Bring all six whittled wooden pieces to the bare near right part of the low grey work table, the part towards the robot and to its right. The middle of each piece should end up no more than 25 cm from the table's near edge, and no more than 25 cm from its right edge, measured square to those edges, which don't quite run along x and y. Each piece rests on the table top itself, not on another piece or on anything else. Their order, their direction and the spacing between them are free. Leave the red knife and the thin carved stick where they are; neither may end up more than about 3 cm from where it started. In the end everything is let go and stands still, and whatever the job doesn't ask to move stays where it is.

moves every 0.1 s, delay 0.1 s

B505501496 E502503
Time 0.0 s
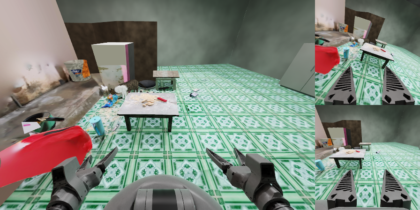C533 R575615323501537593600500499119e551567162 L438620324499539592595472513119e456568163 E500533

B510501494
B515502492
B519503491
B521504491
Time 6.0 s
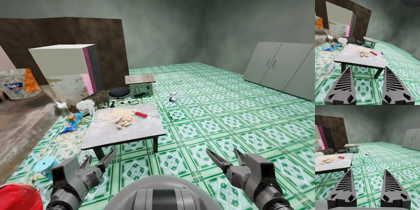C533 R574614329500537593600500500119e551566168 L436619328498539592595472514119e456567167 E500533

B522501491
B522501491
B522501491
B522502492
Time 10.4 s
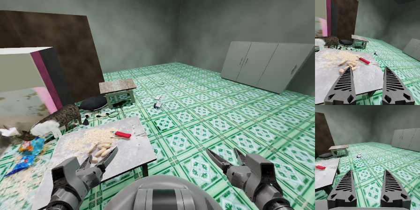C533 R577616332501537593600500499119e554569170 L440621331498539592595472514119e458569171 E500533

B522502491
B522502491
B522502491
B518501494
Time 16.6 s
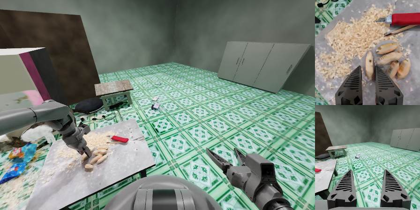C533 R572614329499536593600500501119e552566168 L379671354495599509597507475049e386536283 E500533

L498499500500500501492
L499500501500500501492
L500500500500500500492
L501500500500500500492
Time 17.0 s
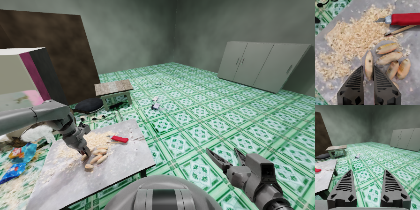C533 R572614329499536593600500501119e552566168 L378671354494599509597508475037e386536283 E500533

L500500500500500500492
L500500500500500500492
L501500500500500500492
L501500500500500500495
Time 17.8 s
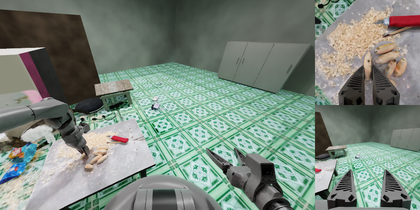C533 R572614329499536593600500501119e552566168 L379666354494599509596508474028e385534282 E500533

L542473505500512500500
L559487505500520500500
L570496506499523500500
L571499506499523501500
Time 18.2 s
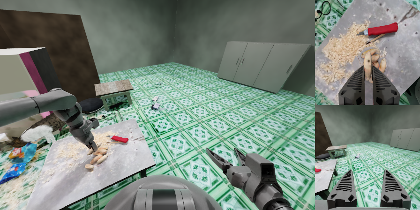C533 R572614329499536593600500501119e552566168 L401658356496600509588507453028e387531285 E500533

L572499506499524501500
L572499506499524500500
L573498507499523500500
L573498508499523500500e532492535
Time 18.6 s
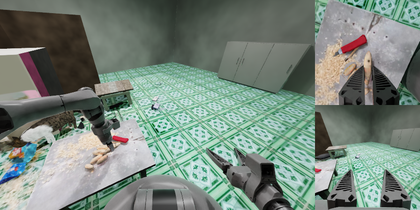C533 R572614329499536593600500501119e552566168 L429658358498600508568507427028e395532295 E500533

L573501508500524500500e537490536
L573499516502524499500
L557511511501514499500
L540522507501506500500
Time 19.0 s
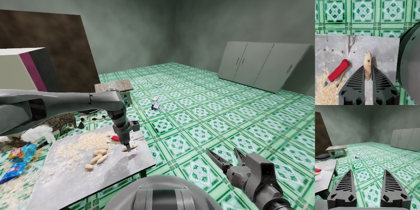C533 R572614329499536593600500501119e552566168 L455660360500600507546506411028e407532307 E500533

L520526501
L509523498e513505507
L501514500e508497505
L502503506
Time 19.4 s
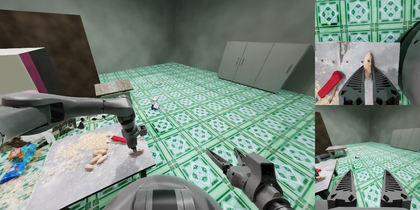C533 R572614329499536593600500501119e552566168 L459670360500600506544506410028e413535311 E500533

L503500505501500499516
L501501501500500499516
L501501501500500500511e504494502
Le504494503
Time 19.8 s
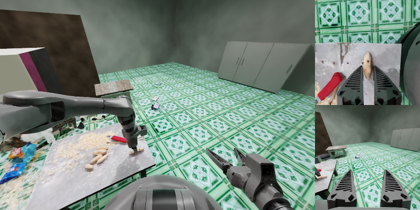C533 R572614329499537593600500501119e552566168 L459670360500600507544506410041e414534311 E500533

L502497505
L501499502
hold
hold
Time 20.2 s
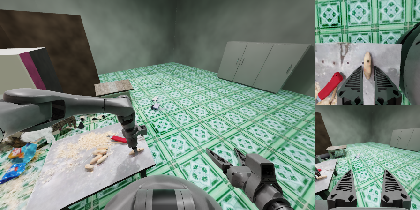C533 R572614329499537593600500501119e552566168 L460670361500600507544506410042e415533311 E500533

hold
L500493501
L500486501
L492475497499498500500
L484467495499496500500
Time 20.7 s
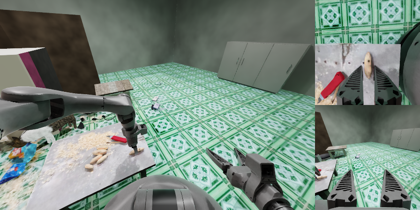C533 R572614329499536593600500501119e552566168 L459666361500600507544507410042e413531311 E500533

L463475491500493500500e473476483
L445486487500491500500e466479476
L439491489500490500500
L439494488500490500500
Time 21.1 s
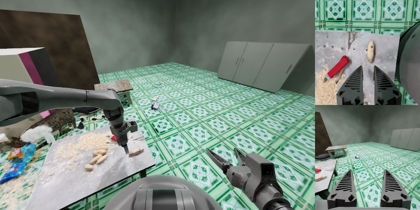C533 R572614329499536593600500501119e552566168 L444659356499600506552506415042e403523304 E500533

L437497486500490500500
L438498486500490500500
L438498486500490500500
L439498486500490500500
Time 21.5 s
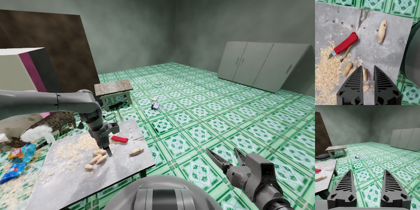C533 R572614329499537593600500501119e552566168 L415659349498600505564506423042e390521290 E500533

L445500487500491499500
L451502489500492499500
L467505493500494500500
L481508496500496500500
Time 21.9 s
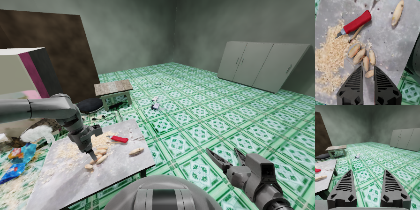C533 R572614329499537593600500501119e552566168 L397659344497600505572505431042e384521281 E500533

L492506498
L496503497
L498501498
L499501498
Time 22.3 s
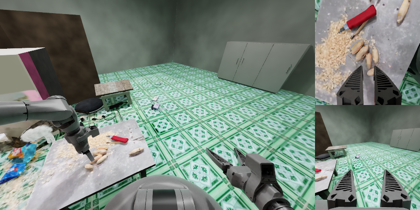C533 R572614329499537593600500501119e552566168 L395661344497600505573505432042e384522280 E500533

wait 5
L500507500
L500513501
L500515501
L502513500
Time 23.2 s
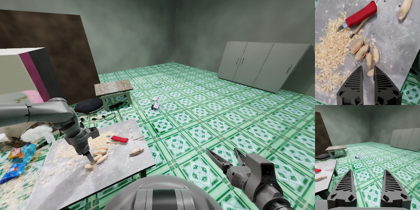C533 R572614329499537593600500501119e552566168 L394664344497600505573505431042e384523281 E500533

L502513501
L502513501
L501510501
L501508501
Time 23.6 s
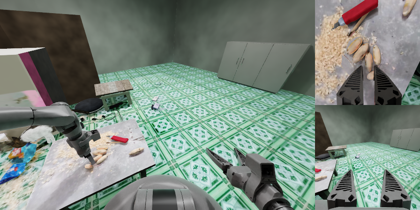C533 R572614329499537593600500501119e552566168 L394670344497600504572505431042e385525283 E500533

L502505502501500500495
L502503502501500500495
L503501501500500499492
L503500501500499499492e502496503
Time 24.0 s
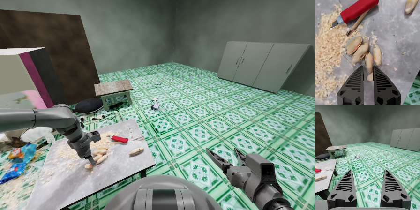C533 R572614329499537593600500501119e552566168 L394671344497600505572506431036e386526284 E500533

L502499501500500500492
L501496506501500500492
L501497505501500500492
L500500500500500500492
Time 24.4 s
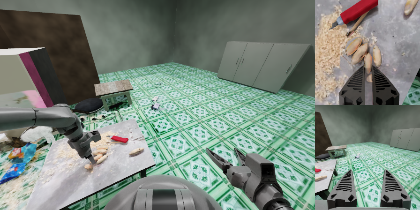C533 R572614329499536593600500501119e552566168 L395671344498600505573505431025e386525284 E500533

L499501499500500500495
L500500500500500500495
L500499501500500500506
L500493501
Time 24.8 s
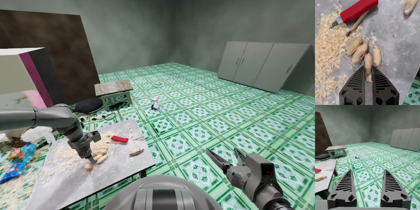C533 R572614329499536593600500501119e552566168 L395671344497600505572505431025e386525284 E500533

L500486500
L506473497500502500500
L512464496500504500500
L534472493500509500500
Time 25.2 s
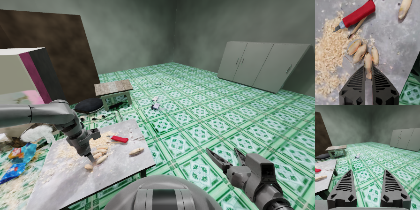C533 R572614329499536593600500501119e552566168 L397662343498600505570505429025e385522282 E500533

L552484489500512500500
L563494485500514500500
L564498484500514500500
L562506482499514500500
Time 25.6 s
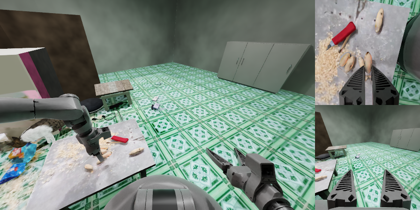C533 R572614329499536593600500501119e552566168 L420657340499600507557506418025e387520284 E500533

L559511482498514500500
L543521485498510501500
L527529488499506501500
L512527491
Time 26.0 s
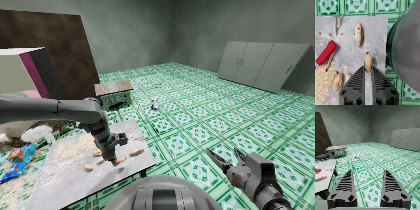C533 R572614329499536593600500501119e552566168 L438664336499600506545506411025e392523293 E500533

L506521494
L502512498
L500507499e505498505
L500504500500500500516e505495505
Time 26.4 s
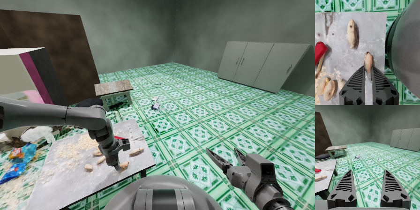C533 R572614329499536593600500501119e552566168 L439670333499600505544505410025e394526296 E500533

L502499504500500499516
L501499503500500499511
hold
hold
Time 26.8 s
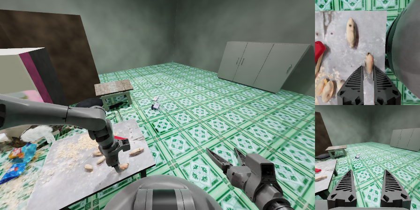C533 R572614329499536593600500501119e552566168 L439670334500600505544505411039e395524296 E500533

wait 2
L500492500
L500485500
L491474499500505501507
L483465499499510501507
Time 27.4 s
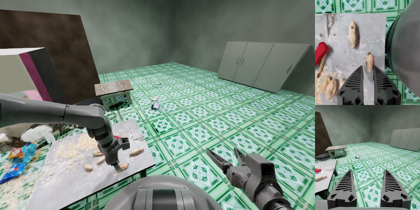C533 R572614329499536593600500501119e552566168 L438665334500600505541504409042e393521294 E500533

L460473502500519502500
L442483505501526502500
L435489504500530501500e475485454
L429490506500533501500e475493450
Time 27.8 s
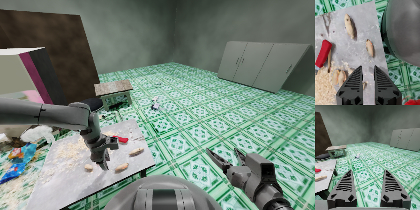C533 R572614329499536593600500501119e552566168 L419660332498600504513504401045e387516283 E500533

L431493507500531501500e479501454
L439496506501527500500e485506464
L463502505501517500500
L481504507501510500500
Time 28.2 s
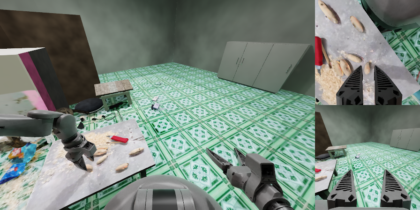C533 R572614329499536593600500501119e552566168 L395660333497600504476503403045e381516270 E500533

L492504503500505500500
L497503500e499504498
Le498504497
L500503495
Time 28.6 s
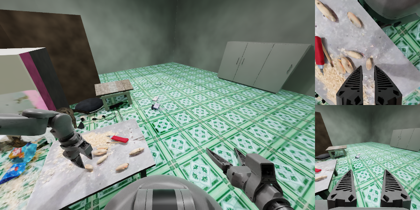C533 R572614329499536593600500501119e552566168 L393660335497600505472504404045e381516270 E500533

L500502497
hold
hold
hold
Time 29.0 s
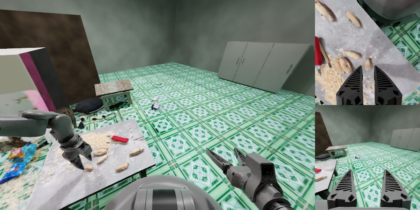C533 R572614329499536593600500501119e552566168 L393661334497600504472503404045e381517271 E500533

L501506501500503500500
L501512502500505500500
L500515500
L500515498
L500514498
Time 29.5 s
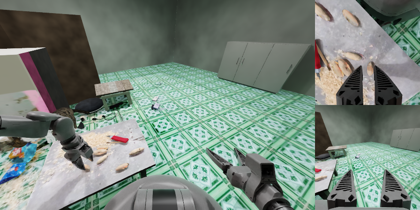C533 R572614329499536593600500501119e552566168 L393665335497600505467504406045e382517274 E500533

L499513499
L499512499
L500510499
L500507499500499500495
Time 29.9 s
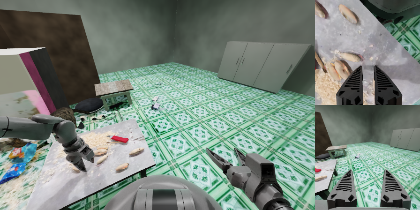C533 R572614329499536593600500501119e552566168 L393670335497600504467503406045e384518277 E500533

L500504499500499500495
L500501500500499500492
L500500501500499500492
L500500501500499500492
